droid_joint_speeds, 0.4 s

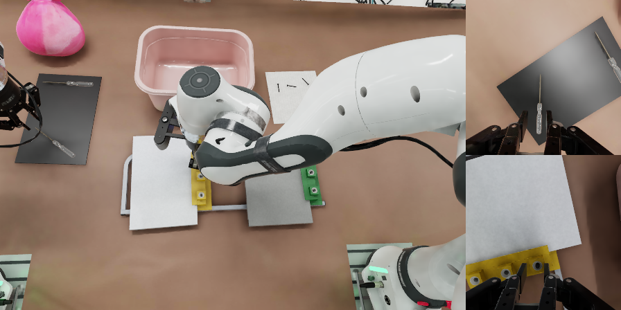R joints 46 27 12 -115 -10 142 -12, 325 -13 65, 0 0 -100, 97 -23 0, 25. L joints -32 -6 16 -154 1 149 -70, 399 419 118, 0 0 -100, 80 -60 1, 27. Camera 10 -9 859, 37 -11 -92, -4 -99 10

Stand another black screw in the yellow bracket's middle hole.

[-0.03, -0.22, -0.01, -0.16, 0.06, -0.07, 0.04, 0.70, 0.00, 0.00, 0.00, 0.00, 0.00, 0.00, 0.00, 0.68]
